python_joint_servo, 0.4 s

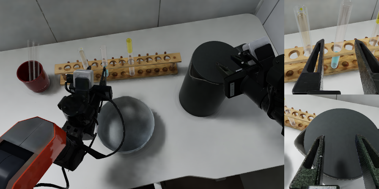R joints 15 82 -43 -20 -3 -2, 376 -211 271, 88 21 -42, 27 -96 7, 35. L joints -32 127 -42 -83 17 0, 470 104 162, 97 -24 -11, -24 -97 1, 35. Camera 88 33 756, 43 -7 -90, -15 -99 0
right.servo_j([0.256, 1.438, -0.751, -0.354, -0.054, -0.026])
right.gripper.move(0.035)
left.servo_j([-0.554, 2.221, -0.734, -1.454, 0.295, -0.009])
left.gripper.move(0.035)

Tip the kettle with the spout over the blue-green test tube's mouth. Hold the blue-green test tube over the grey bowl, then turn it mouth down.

right.servo_j([-0.029, 1.342, -0.696, -0.248, 0.191, -0.098])
right.gripper.move(0.036)
left.gripper.move(0.036)
